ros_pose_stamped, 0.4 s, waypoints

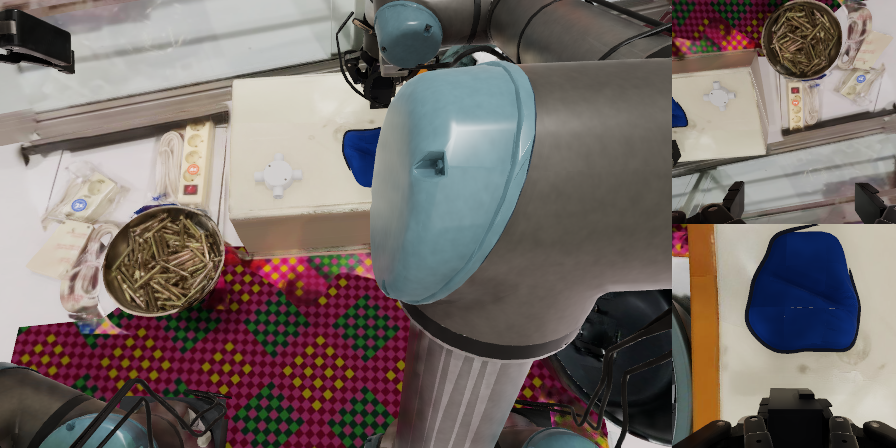R 618 -72 264, 0 0 -100, -7 100 0, 39. L 378 305 600, 46 1 -89, 0 100 1, 88. Camera 75 -11 949, 37 2 -93, 3 -100 -1
right_pose: {position: {x: 0.6177, y: -0.0715, z: 0.2644}, orientation: {x: -0.037, y: 0.999, z: 0.001, w: 0.001}}
right_gripper: {position: 0.0395}
left_pose: {position: {x: 0.3784, y: 0.3050, z: 0.6000}, orientation: {x: 0.003, y: 0.972, z: 0.005, w: 0.236}}
left_gripper: {position: 0.0875}

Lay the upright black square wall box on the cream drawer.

right_pose: {position: {x: 0.6163, y: -0.0715, z: 0.2567}, orientation: {x: -0.038, y: 0.999, z: 0.002, w: -0.001}}
right_gripper: {position: 0.0001}
